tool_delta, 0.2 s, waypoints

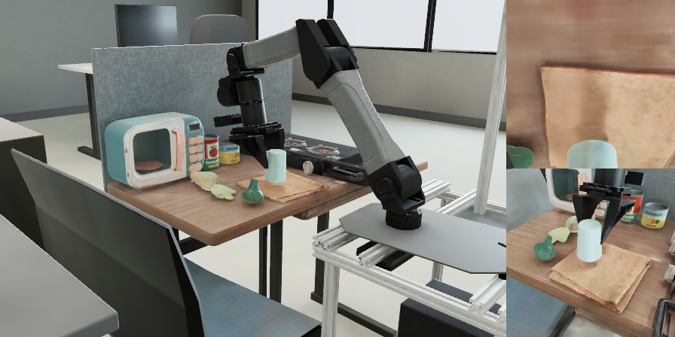R 46 311 1063, 15 97 -17, 75 0 67, 41. Camera 379, 0 29 96, 100 0 0

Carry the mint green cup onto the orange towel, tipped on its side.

R498498508499496498459
